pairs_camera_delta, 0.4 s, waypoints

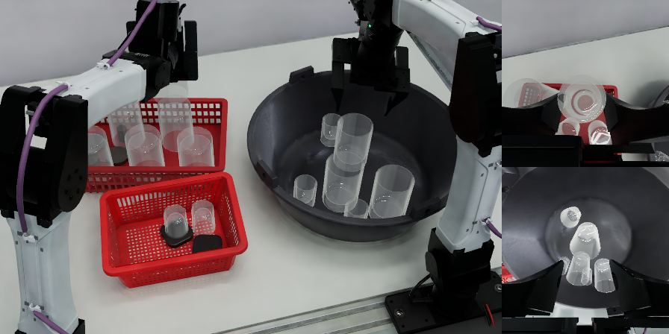R 200 -113 1124, -5 43 90, 100 9 1, 83. L -151 -188 1135, -3 -37 93, 100 -2 2, 65. Camera 885, 0 -69 -72

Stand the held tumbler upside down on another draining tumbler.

R: position x=-3 y=+12 z=+10 rotation rx=-5.0 ry=+4.1 rz=-1.9 grip=-1 | L: position x=+0 y=-1 z=-4 rotation rx=+0.6 ry=-0.3 rz=+0.0 grip=-42
